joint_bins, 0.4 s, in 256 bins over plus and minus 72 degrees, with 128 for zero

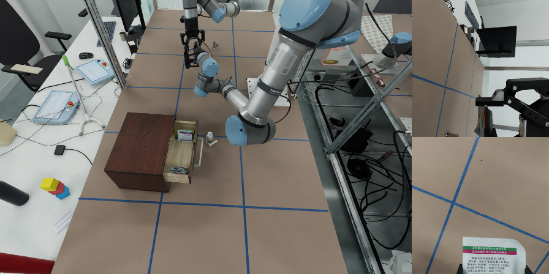R joints 45 -41 99 -101 131 129, 493 -41 280, -8 25 -96, -93 -37 -2, 70. L joints -34 -124 -87 -179 -100 -111, 484 -8 303, 32 -91 -26, 8 -25 97, 4. Camera 383 1111 1008, 2 -58 -82, -100 -4 0

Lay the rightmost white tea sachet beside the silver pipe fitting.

131 117 133 130 129 126 88 121 141 114 136 117 129 93
